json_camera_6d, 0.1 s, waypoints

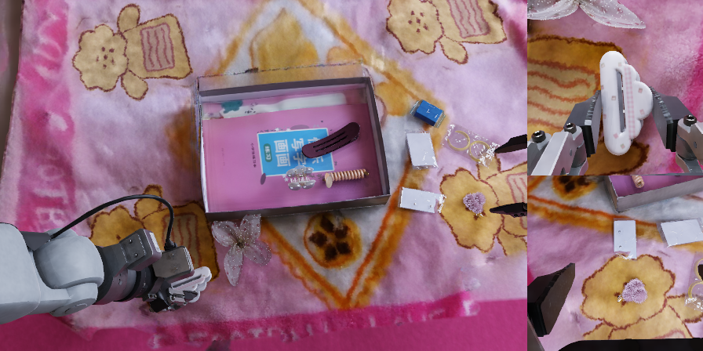R 351 9 1003, -61 19 77, 19 -91 37, 99. L -121 174 1051, 38 21 90, 38 85 -36, 37. Camera 1064, 0 -38 -93
{"right": {"position": [0.351, 0.009, 1.003], "rotation": [-0.773, -0.371, -0.515, 0.189, -0.909, 0.372], "gripper": 0.099}, "left": {"position": [-0.121, 0.174, 1.051], "rotation": [0.842, -0.477, -0.251, 0.378, 0.854, -0.357], "gripper": 0.037}}

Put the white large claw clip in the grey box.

{"right": {"position": [0.351, 0.009, 1.003], "rotation": [-0.772, -0.373, -0.515, 0.188, -0.908, 0.375], "gripper": 0.100}, "left": {"position": [-0.119, 0.150, 1.004], "rotation": [0.842, -0.475, -0.256, 0.374, 0.855, -0.358], "gripper": 0.000}}
